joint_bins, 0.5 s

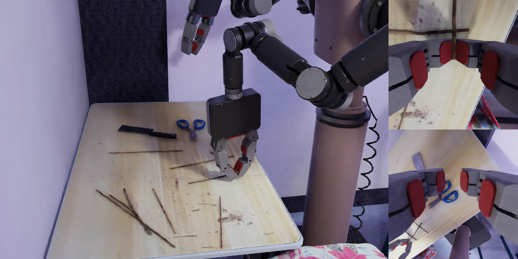R joints -23 117 -86 104 -43 -147 -157, 430 -420 260, 32 -2 -95, -67 -72 -21, 33. L joints -132 -111 149 -68 -34 102 8, 360 95 16, -8 -11 -99, -97 -21 10, 10. Camera 632 1169 659, -13 -90 -41, -99 14 0

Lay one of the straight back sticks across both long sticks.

128 128 128 128 128 128 128 88 128 128 128 130 128 127 129 23
